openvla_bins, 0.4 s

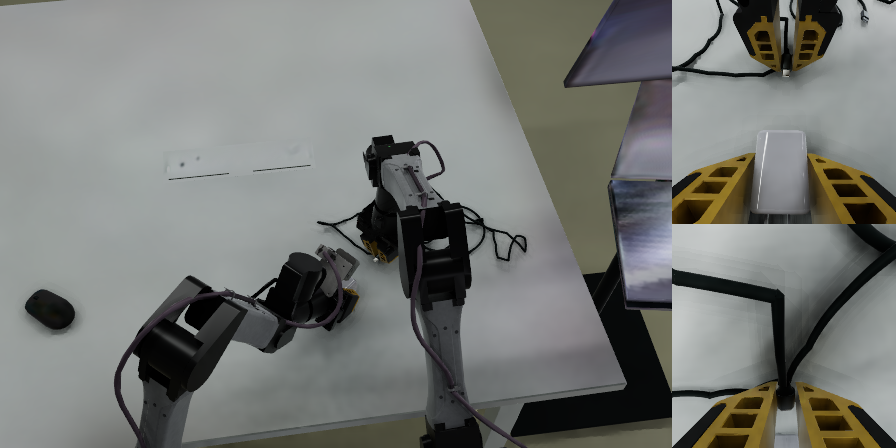R 84 54 1553, -8 66 75, 73 55 -41, 10. L 10 116 1503, 54 -17 82, 75 54 -38, 33. Camera 1326, 0 -57 -82

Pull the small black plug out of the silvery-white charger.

128 128 128 128 127 128 0 128 128 128 128 128 128 0
